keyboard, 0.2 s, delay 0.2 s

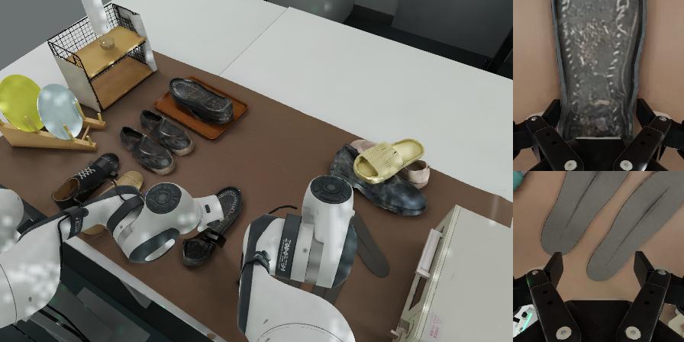R 138 844 336, 1 100 0, 99 -1 15, 74. L -143 947 474, 12 97 23, 90 0 -44, 87. Camera 965, 0 80 60, 100 -1 0

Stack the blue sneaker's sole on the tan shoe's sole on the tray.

R> a6 r2 s3 L> d1 s1
